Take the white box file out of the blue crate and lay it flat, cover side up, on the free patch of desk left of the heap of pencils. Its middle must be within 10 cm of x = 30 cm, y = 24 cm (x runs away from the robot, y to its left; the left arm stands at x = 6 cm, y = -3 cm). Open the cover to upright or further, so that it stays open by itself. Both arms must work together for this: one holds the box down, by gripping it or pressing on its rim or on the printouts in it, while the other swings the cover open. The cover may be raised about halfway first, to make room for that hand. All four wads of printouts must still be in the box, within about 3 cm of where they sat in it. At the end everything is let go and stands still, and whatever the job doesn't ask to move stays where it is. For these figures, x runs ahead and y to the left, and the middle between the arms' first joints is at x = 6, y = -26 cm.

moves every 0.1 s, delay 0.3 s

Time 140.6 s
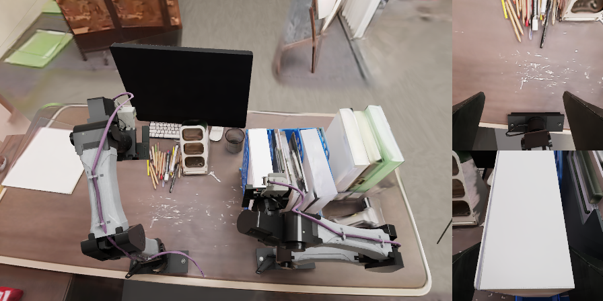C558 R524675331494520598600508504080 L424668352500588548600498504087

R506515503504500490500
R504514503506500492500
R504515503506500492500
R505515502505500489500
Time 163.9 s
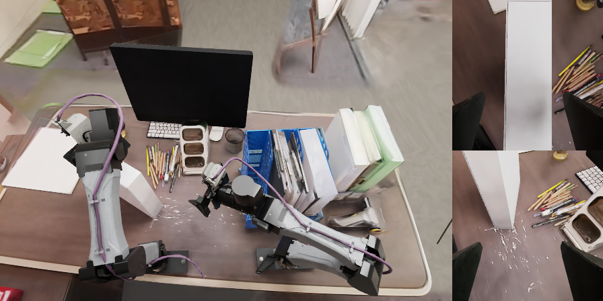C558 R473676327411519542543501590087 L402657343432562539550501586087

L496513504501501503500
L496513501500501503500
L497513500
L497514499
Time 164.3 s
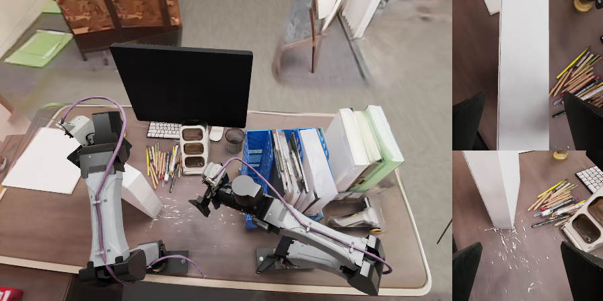C558 R473676327411519542543501590087 L402661345431560541551499586087

L497514500
L497512500
L497510500
L497508500
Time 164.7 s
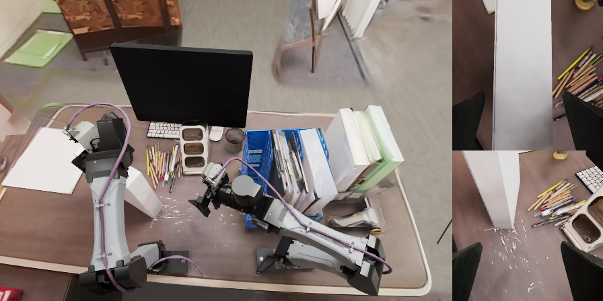C558 R473676327411519542543501590087 L402667345431560541551500586087

L497505500
L498504500
L497505501
L497506501
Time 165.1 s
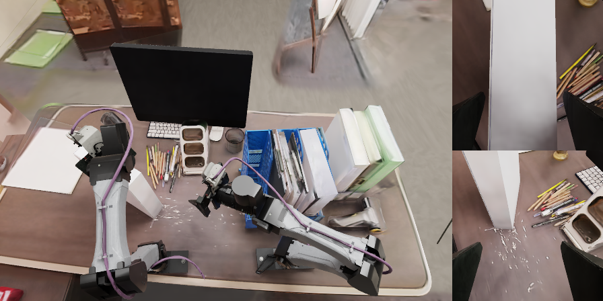C558 R473676327411519542543501590087 L402671344431560541551500586087

L498504501
L498501500
L498498501
L497498501
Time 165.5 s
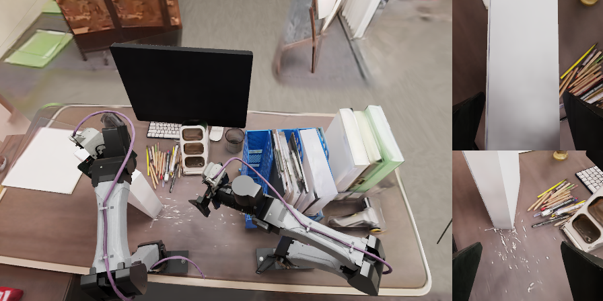C558 R473676327411519542543501590087 L402673344431560541551500586087

L497498502
L498498501
L498499500
L498499500
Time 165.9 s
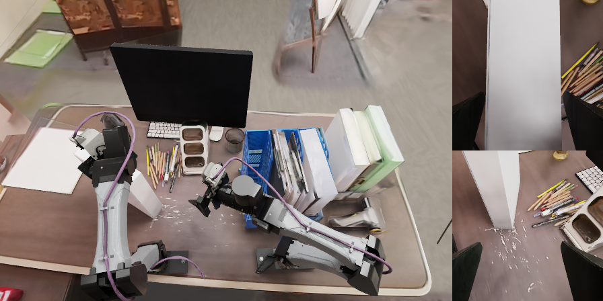C558 R473676327411519542543501590087 L402673344431559541551500586087

hold
hold
hold
L499500500500500500460
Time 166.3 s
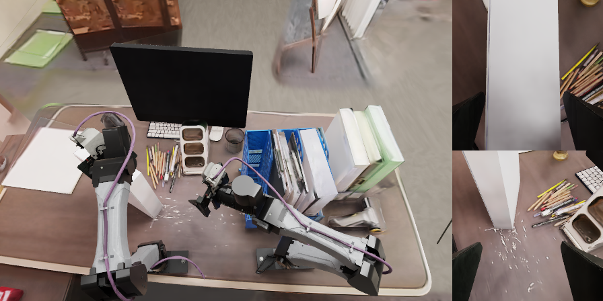C558 R473676327411519542543501590087 L401673345430559541552501586087

L499500499500500500460
L500500500500500500460
L500500500500500500460
L500500500500500500460
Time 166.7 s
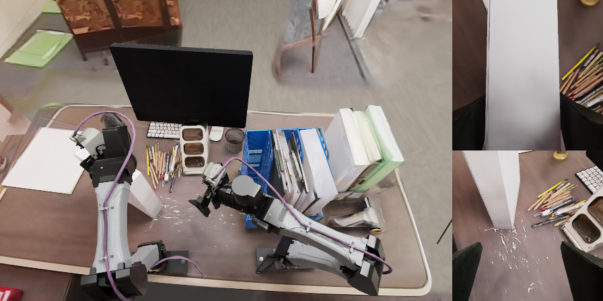C558 R473676327411519542543501590087 L401673345430559541552501586063

L500500499500500500460
hold
hold
L500494500
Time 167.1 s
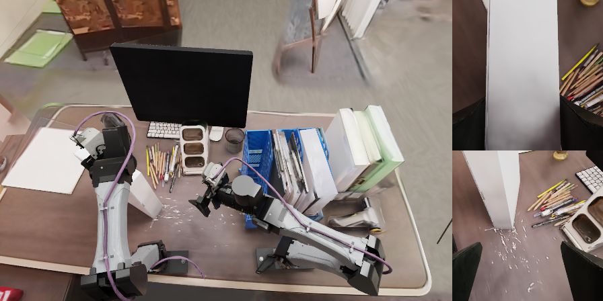C558 R473676327411519542543501590087 L401673345430559541552501586063

L500488499
L491482492498503501490
L481477485497507503490
L471478479497510506490
L467480473496513509490
L467483472496516510490
L481486482497515507490
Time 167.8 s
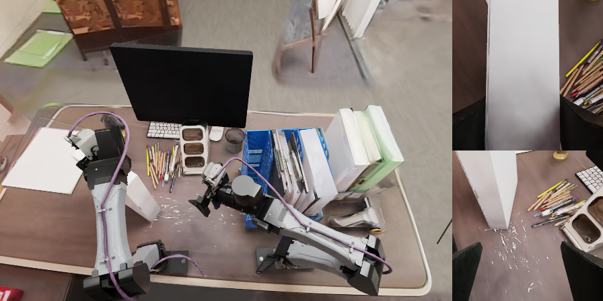C558 R473676327411519542543501590087 L397672340433562540554504584063

L483487486497517507490
L480487486498518507490
L474486481498519508490
L484485489499517508490
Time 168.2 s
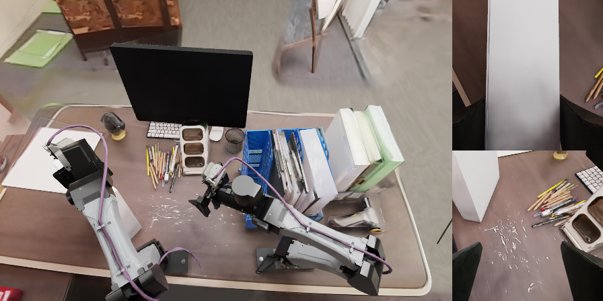C558 R473676327411519542543501590087 L387671330434562542561512579063

L484486491499518509490
L480487489499519509490
L474487484498519510490
L470493484494518514490
